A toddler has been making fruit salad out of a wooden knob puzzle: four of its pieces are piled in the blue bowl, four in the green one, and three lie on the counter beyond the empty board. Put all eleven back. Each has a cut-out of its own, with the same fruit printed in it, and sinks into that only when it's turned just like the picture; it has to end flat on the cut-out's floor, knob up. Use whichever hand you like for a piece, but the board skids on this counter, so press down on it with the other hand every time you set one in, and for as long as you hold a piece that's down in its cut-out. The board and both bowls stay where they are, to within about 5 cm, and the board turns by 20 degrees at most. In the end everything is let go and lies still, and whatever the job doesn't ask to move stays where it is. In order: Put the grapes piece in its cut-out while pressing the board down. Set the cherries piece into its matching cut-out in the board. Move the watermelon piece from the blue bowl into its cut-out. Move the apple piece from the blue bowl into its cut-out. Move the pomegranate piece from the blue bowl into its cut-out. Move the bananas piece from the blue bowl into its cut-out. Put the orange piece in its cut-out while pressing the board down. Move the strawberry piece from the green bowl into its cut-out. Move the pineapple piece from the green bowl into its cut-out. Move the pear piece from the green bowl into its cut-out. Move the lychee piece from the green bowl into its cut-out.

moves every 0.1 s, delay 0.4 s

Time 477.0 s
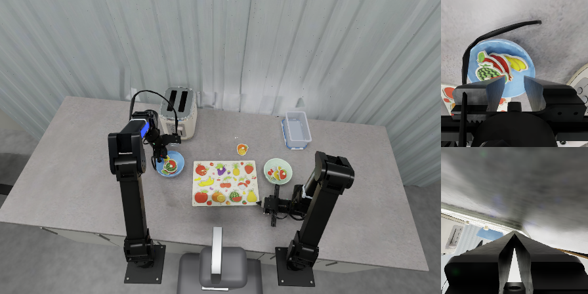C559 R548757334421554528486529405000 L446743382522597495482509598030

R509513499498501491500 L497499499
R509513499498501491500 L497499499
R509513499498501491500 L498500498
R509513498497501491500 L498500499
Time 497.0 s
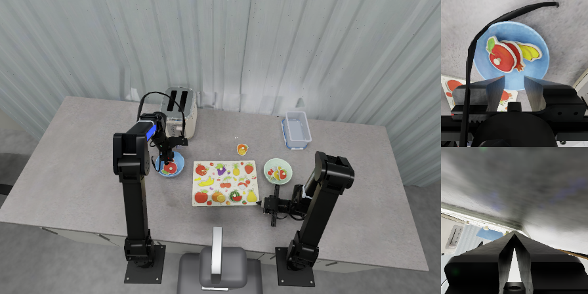C559 R548757334421554528486529405000 L452743378520598493480511597030

R509513498497501491500 L493498501499497499500
R509512499498501491500 L494498501499497499500
R509513498497501491500 L494498501499497499500
R509513498497501491500 L494498501499497499500
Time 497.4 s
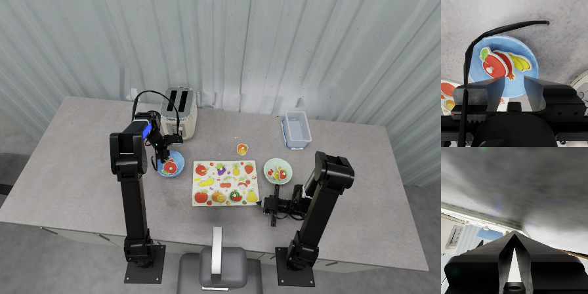C559 R548757334421554528486529405000 L447744381519598495474510596030

R509513498497501491500 L495497500499497499500
R509513498497501491500 L498497499
R509513498497501491500 L500496499
R509513498497501491500 L501496499
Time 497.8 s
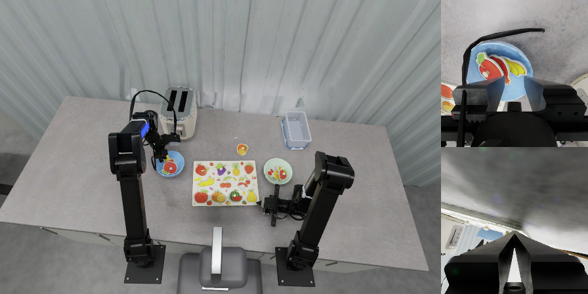C559 R548757334421554528486529405000 L444745382519598495471510595030

R509513498497501491500 L501496498
R509513499498501491500 L501496498
R509513499498501491500 L501496498
R509513499497501491500 L501496499
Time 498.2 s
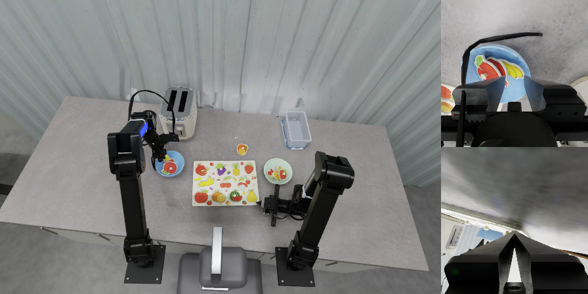C559 R548757334421554528486529405000 L443745382519598495470510595030

R509513498497501491500 L501497500
R509513498497501491500 L502497500
R509513498498501491500 L501498501
R509513498498501491500 L501498500
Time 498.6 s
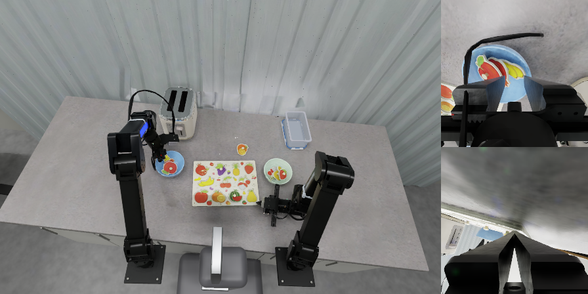C559 R548757334421554528486529405000 L443745382519598495469511595030

R509512499498501491500
R509512499497501491500
R509513498497501491500
R509513498497501491500
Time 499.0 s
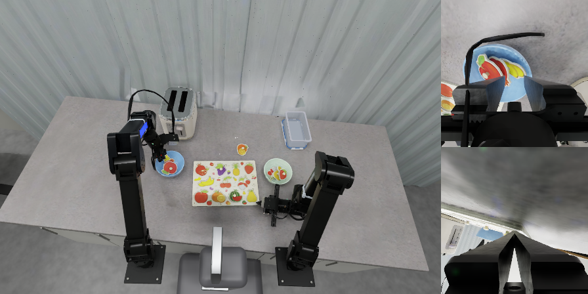C559 R548757334421554528486529405000 L443745382520598494469512594030

R509513499498501491500 L503500497504507502494
R509513498497501491500 L505501493508514505494
R509512499498501491500 L504500495511519507500
R509513498498501491500 L503500498512520509500
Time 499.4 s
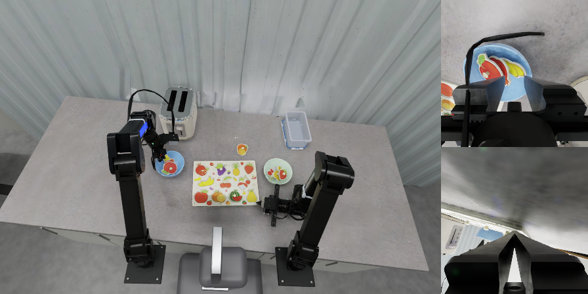C559 R548757334421554528486529405000 L443744382520598495469512594030

R509513498497501491500 L501500499512520510500
R509513499497501491500 L501501499512520510500
R509513498497501491500 L501501499511520511500
R509513498497501491500 L501500499511520511500
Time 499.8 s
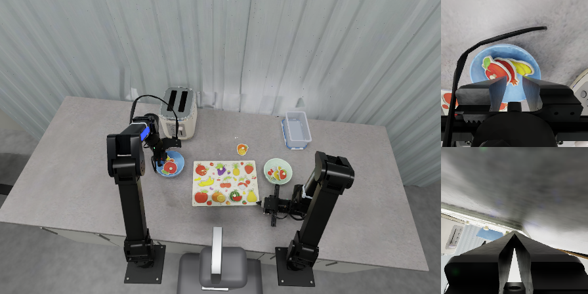C559 R548757334421554528486529405000 L445744378516599500484503599024

R509513498498501491500 L502499499510520512500
R509513498498501491500 L501499499510520512500
R509513499498501491500 L501500499509520513500
R509513499497501491500 L501500499509519513500
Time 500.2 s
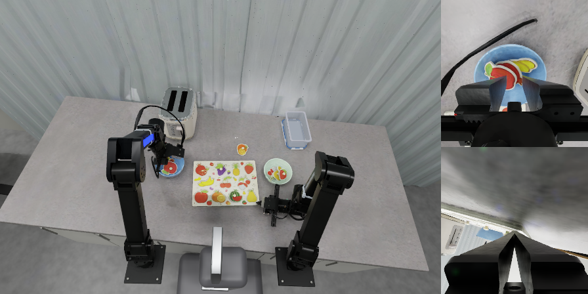C559 R548757334421554528486529405000 L447745376506599510508490599024

R509512499497501491500 L501500499508519514500
R509513498497501491500 L501499499508519514500
R509513498497501491500 L501499499507519515500
R509513498498501491500 L501499499507518515500
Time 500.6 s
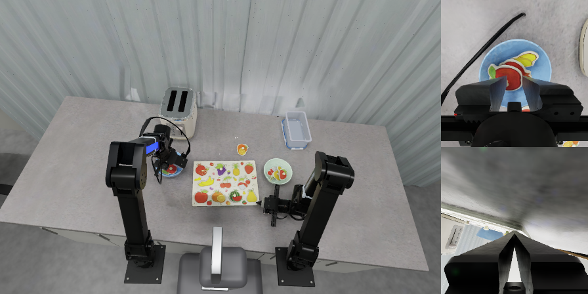C559 R548757334421554528486529405000 L448745374497598519534483593024

R509513498498501491500 L501500499507518516500
R509513499498501491500 L500500499507518516500
R509513499497501491500 L501501499506518517500
R509512499497501491500 L501501499505517517500
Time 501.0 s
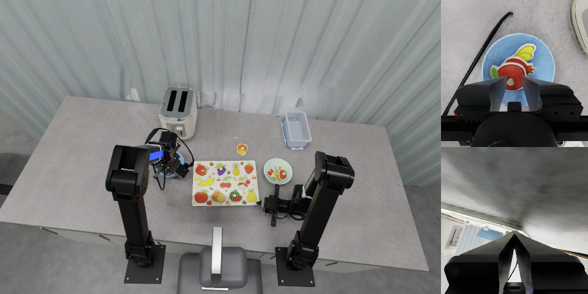C559 R548757334421554528486529405000 L450746371488595528557483580024

R509513498497501491500 L500500501504511512500
R509513498498501491500 L498501503503505507500
R509513498498501491500 L497503503503502504500
R509513499498501491500 L497506502502502504500
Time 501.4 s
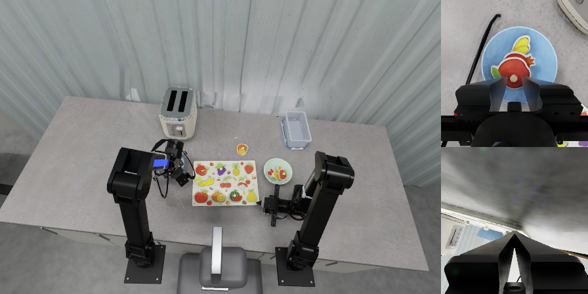C559 R548757334421554528486529405000 L451747369480590538576491564024

R509513499497501491500 L497508501501502504500
R509513499497501491500 L497507502501501504500
R509513498497501491500 L497504501501501504500
R509513498498501491500 L497502501501500503500
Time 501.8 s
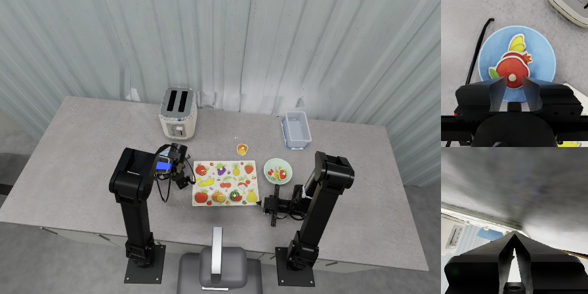C559 R548757334421554528486529405000 L452748369477588542582494557024

R509513498498501491500 L497500501
R509513498497501491500 L497500500
R509513499497501491500 L497500500
R509513498497501491500 L497500500
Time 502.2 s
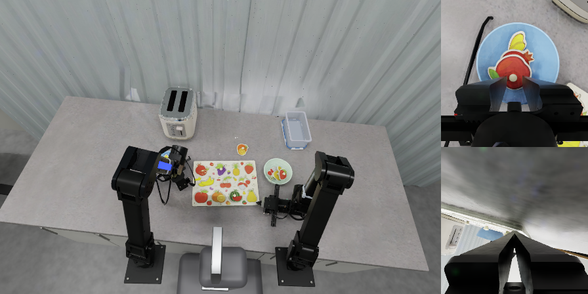C559 R548757334421554528486529405000 L452750370476587543583495556024

R509513498497501491500 L498500501
R509513498497501491500
R509513498497501491500
R509513498497501491500
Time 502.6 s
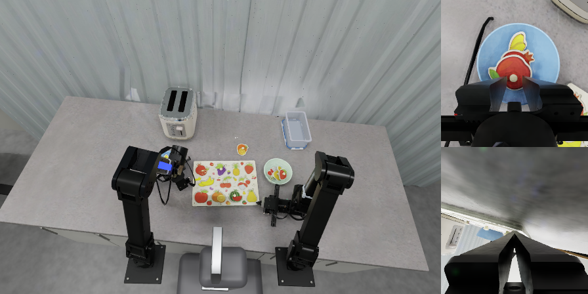C559 R548757334421554528486529405000 L452750370475587543583496556024

R509513498497501491500
R509513498497501491500 L500500500500500500475
R509513498497501491500 L500499500500500500476
R509513498497501491500 L500499500500500500488
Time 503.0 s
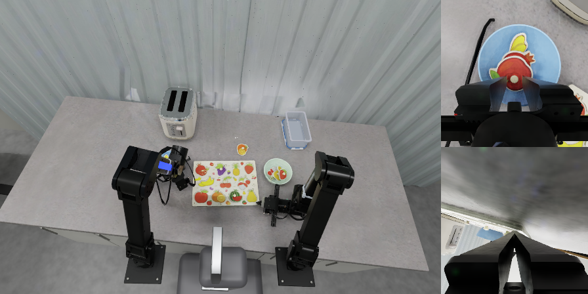C559 R548757334421554528486529405000 L451750370474586543582497556024

R509513498497501491500 L500499500500500500489
R509513498497501491500 L502491500500500500489
R509513498497501491500 L504482501500500500489
R509513498497501491500 L508476500501495497490
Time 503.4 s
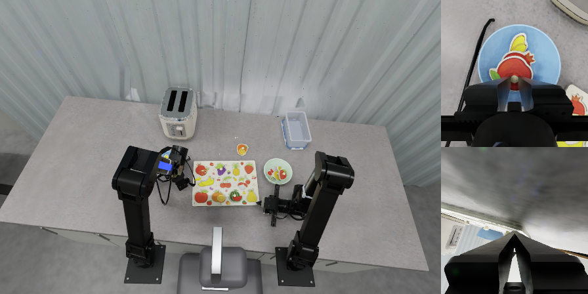C559 R548757334421554528486529405000 L451750370474586543582497556011

R509513498497501491500 L510477497501490494490
R509513498497501491500 L511483492501485491490
R509513498497501491500 L510488491501481489490
R509513498497501491500 L509493491501479488490
R509513498497501491500 L508495493502479487490
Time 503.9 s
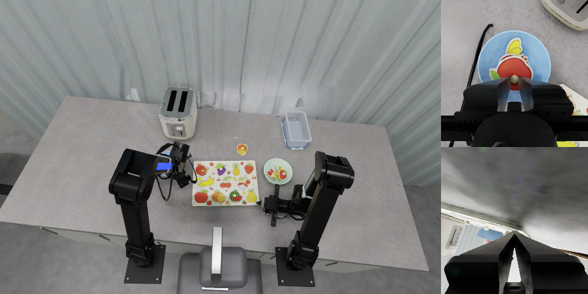C559 R548757334421554528486529405000 L453744370474586543581495558011

R509513498497501491500 L508496493502479487490
R509513498497501491500 L509496493502479487490
R509513498497501491500 L510497493502478487490
R509513498497501491500 L509498493501478487490
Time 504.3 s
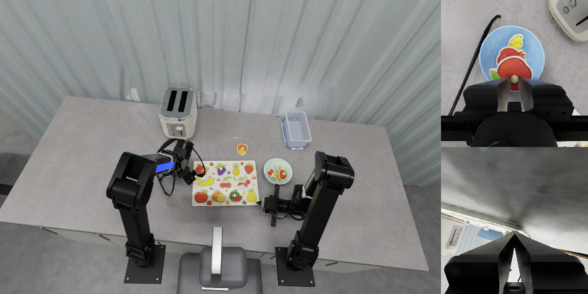C559 R548757334421554528486529405000 L457740368475588539565485574011

R509513498497501491500 L509498493501478487490
R509513498497501491500 L510498493501478488490
R509513498497501491500 L510498493501478488490
R509513498498501491500 L510499494501478488490
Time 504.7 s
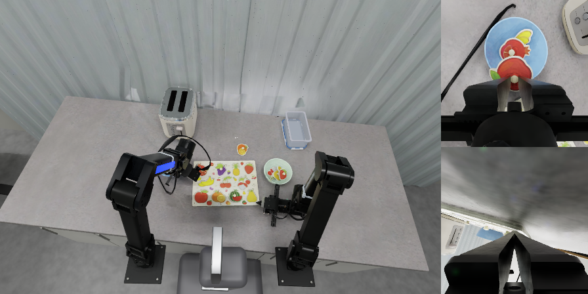C559 R548757334421554528486529405000 L459739365477591535542476588011

R509513498497501491500 L510500493501477488490
R509512499498501491500 L511500493501477489490
R509513498497501491500 L510500493501477489490
R509513498497501491500 L509501493501477489490
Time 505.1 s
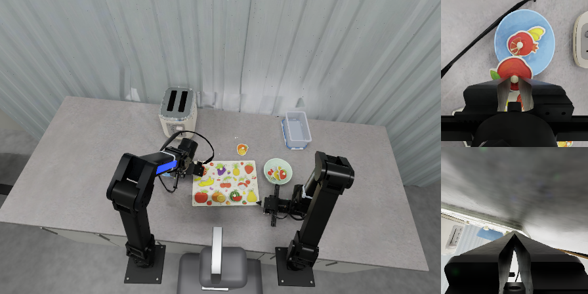C559 R548757334421554528486529405000 L462739363480593531515472595011

R509513498497501491500 L509502493500477489490
R509513498497501491500 L510502494500477489490
R509513498497501491500 L510502494500477490490
R509513498497501491500 L509503493499477490490
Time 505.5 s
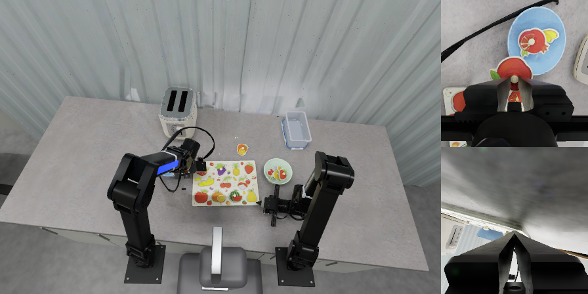C559 R548757334421554528486529405000 L465739360482595527486470594011

R509513498497501491500 L509503493499477491490
R509513498497501491500 L509503493499477491490
R509513498497501491500 L510503493499477491490
R509513498497501491500 L509503493499476491490
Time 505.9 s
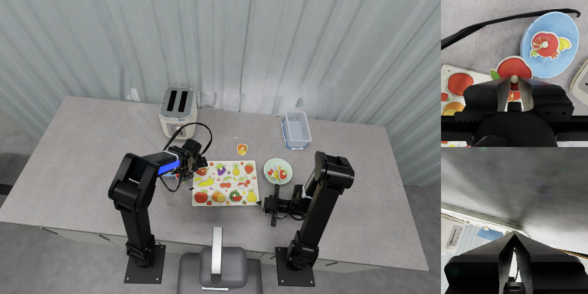C559 R548757334421554528486529405000 L468740358486596523458473587011

R509513498497501491500 L509503494499476492490
R509513498497501491500 L509503494499476492490
R509513498497501491500 L509503494499476492490
R509513498497501491500 L508504494498476493490
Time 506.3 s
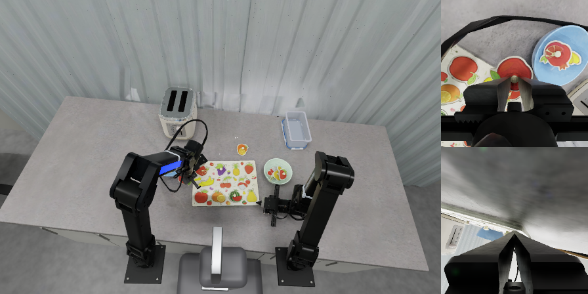C559 R548757334421554528486529405000 L470741355489598519434478572011

R509513498497501491500 L508504493498476493490
R509513498497501491500 L508504493498476493490
R509513498497501491500 L508504494498476494490
R509513498497501491500 L507504494498476494490
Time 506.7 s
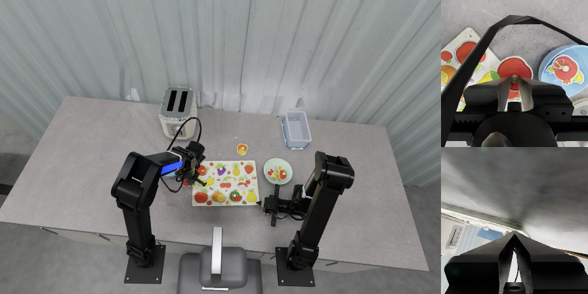C559 R548757334421554528486529405000 L473742353492599515415485550011

R509513498497501491500 L507504494497476495490
R509513498497501491500 L508504494497476495490
R509513498497501491500 L508505494497476495490
R509513498497501491500 L507504494497476495490
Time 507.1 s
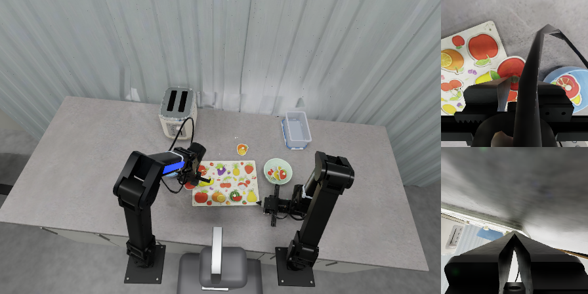C559 R548757334421554528486529405000 L476744350495599510403493525011

R509513498497501491500 L506504494497476496490
R509513498497501491500 L507505494497476496490
R509513498497501491500 L507506494497476497490
R509513498497501491500 L506505494496476497490
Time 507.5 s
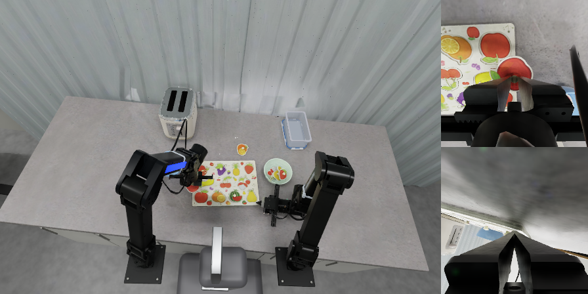C559 R548757334421554528486529405000 L478745348499600506400499497011

R509513498497501491500 L506505495496476497490
R509513498497501491500 L506505495496476497490
R509513498497501491500 L506506495496476497490
R509513498497501491500 L506506494496476498490
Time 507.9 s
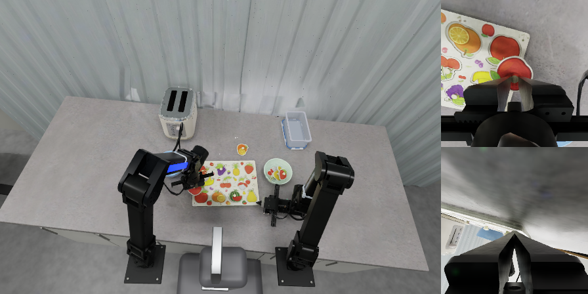C559 R548757334421554528486529405000 L481747346501600501405502469011

R509513498497501491500 L506507494496477498490
R509513498498501491500 L507508494497480499490
R509513498497501491500 L506507494497484499490
R509513498497501491500 L505507496498489500490
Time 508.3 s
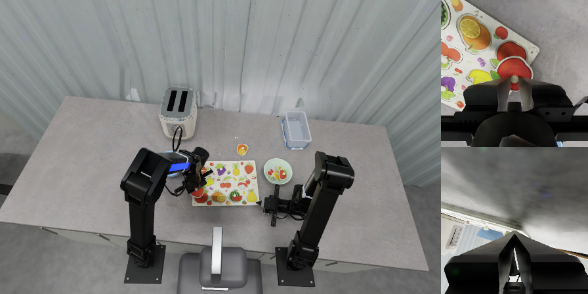C559 R548757334421554528486529405000 L483749344505600497418502443011

R509513498497501491500 L503507497499492500490
R509513498497501491500 L503507497499494500490
R509513498497501491500 L502506498499494500490
R509513498497501491500 L502506498499495500490
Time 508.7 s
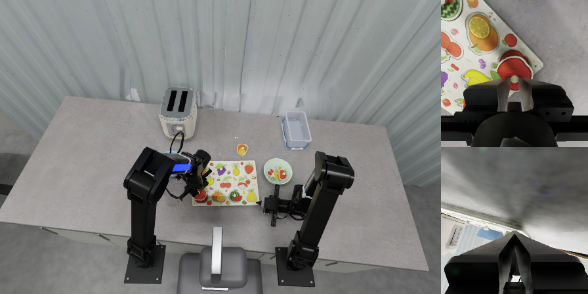C559 R548757334421554528486529405000 L485752341507600494432501427011

R509513498497501491500 L501504499499496500490
R509513498497501491500
R509513498497501491500
R509513498497501491500
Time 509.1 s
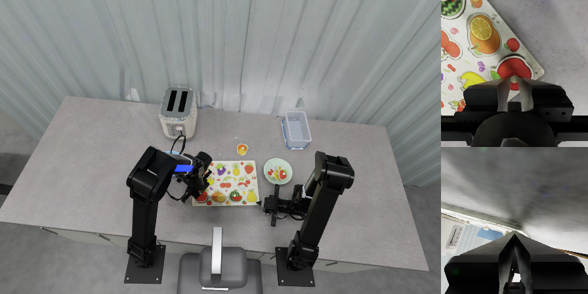C559 R548757334421554528486529405000 L486754340508599493437500422011

R509513498497501491500
R509513498497501491500
R509513498497501491500
R509513498497501491500
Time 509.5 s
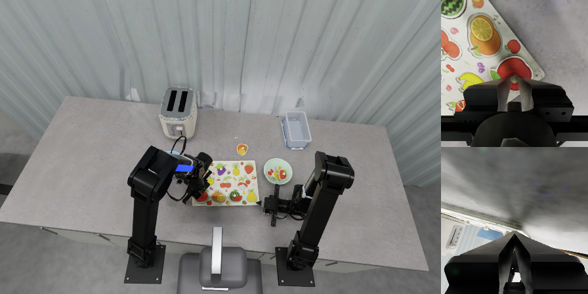C559 R548757334421554528486529405000 L487755340509599493439499421011

R509513498497501491500 L499501500501501501490
R509513498497501491500 L499503500
R509513498497501491500 L498504501
R509513498497501491500 L498504501
R509513498497501491500 L498505501
R509513498497501491500 L499506501
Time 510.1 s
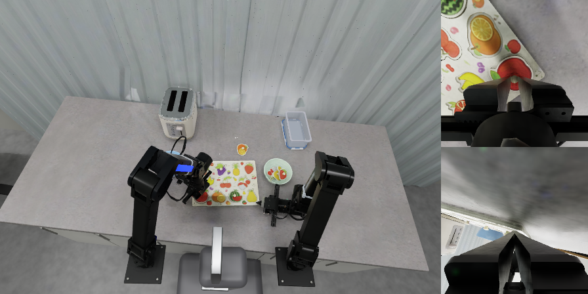C559 R548757334421554528486529405000 L487755340508599493439499420011

R509513498497501491500 L499505501
R509513498497501491500 L499502501
R509513498497501491500
R509513498497501491500
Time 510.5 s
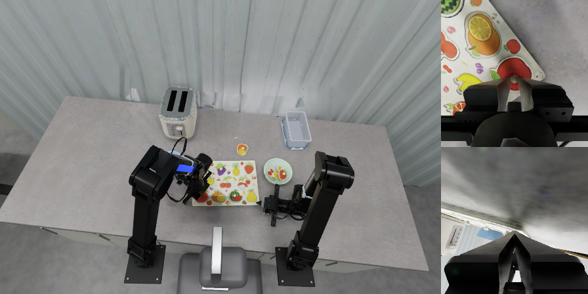C559 R548757334421554528486529405000 L487757340508599493439499421011

R509513498497501491500
R509513498497501491500
R509513498497501491500
R509513498497501491500
R509513498497501491500 L499500500500500500519
R509513498497501491500 L500499500500500500519
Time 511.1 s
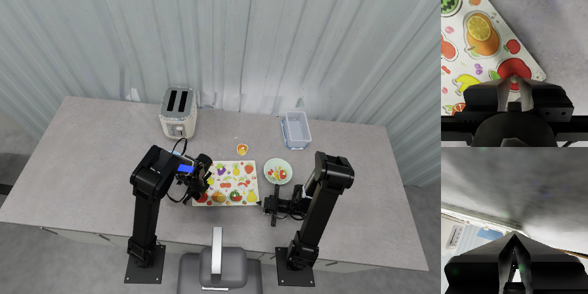C559 R548757334421554528486529405000 L487757340508599493439499421011

R509513498497501491500 L500498500500500500516
R509513498497501491500 L501496499
R509513498498501491500 L501490499
R509513498498501491500 L502483499
R509513499497501491500 L499476503
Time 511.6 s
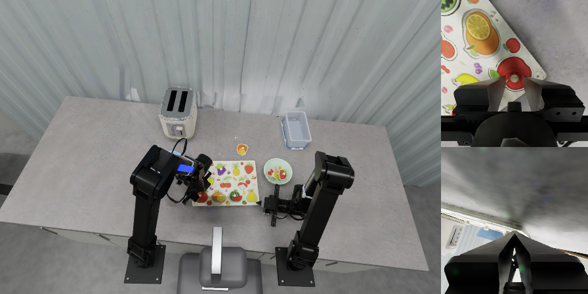C559 R548757334421554528486529405000 L486758340507600494438500421028

R509513499497501491500 L496472506
R509513498497501491500 L487474513500499500500
R509513498498501491500 L480476518500498501500
R509513498497501491500 L478480519
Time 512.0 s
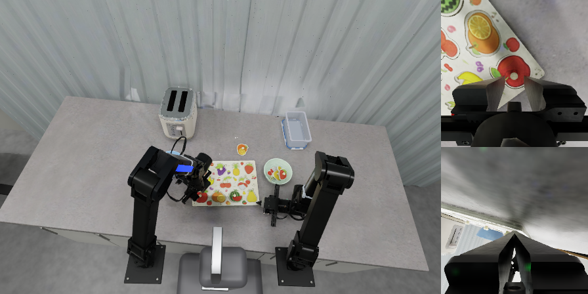C559 R548757334421554528486529405000 L486754340507600494438500421030

R509513498497501491500 L477484520500499501500
R509513498497501491500 L476487522500499501500
R509513498497501491500 L474489525501498501500
R509513498497501491500 L484494514
